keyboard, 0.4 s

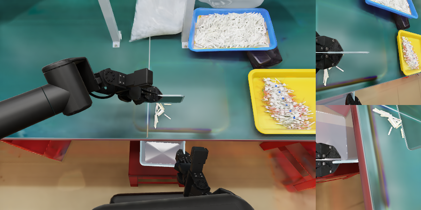R 78 912 133, -13 76 63, 98 21 -5, 5. L -15 740 306, 65 76 11, -1 15 -99, 5. Camera 847, -2 94 35, 100 2 0

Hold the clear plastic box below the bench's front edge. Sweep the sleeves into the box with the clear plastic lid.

R> x5 L> s23 x5
